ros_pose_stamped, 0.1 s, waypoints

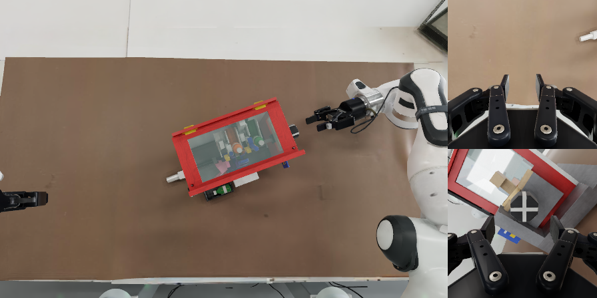R 644 -285 118, -34 94 -3, 52 17 -84, 69. L 420 419 344, 0 1 -100, 7 -100 -1, 40. Camera 451 20 890, 14 -2 -99, 0 -100 2
right_pose: {position: {x: 0.6437, y: -0.2852, z: 0.1179}, orientation: {x: -0.640, y: -0.322, z: -0.080, w: 0.693}}
right_gripper: {position: 0.0688}
left_pose: {position: {x: 0.4201, y: 0.4189, z: 0.3436}, orientation: {x: -0.999, y: -0.033, z: 0.002, w: 0.003}}
left_gripper: {position: 0.0397}

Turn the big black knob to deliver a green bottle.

finished: true
